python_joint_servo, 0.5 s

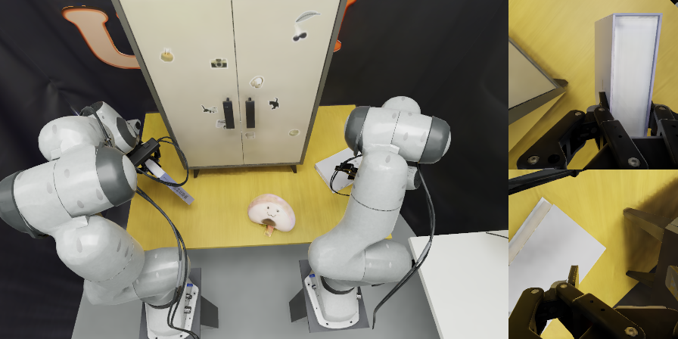R joints -8 31 -24 -138 95 126 -92, 442 -428 162, 50 48 -72, 21 74 64, 87. L joints 10 3 4 -140 -19 134 -12, 442 348 307, -7 -25 -97, -67 73 -14, 35. Camera -154 -5 1313, 49 -3 -87, -7 -100 -1
right.servo_j([-0.147, 0.545, -0.420, -2.410, 1.653, 2.208, -1.598])
right.gripper.move(0.087)
left.servo_j([0.166, 0.050, 0.077, -2.451, -0.328, 2.338, -0.215])
left.gripper.move(0.035)

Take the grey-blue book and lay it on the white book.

right.servo_j([-0.104, 0.332, -0.441, -2.550, 1.493, 2.188, -1.775])
left.servo_j([0.124, -0.062, 0.042, -2.520, -0.518, 2.266, -0.397])
left.gripper.move(0.000)
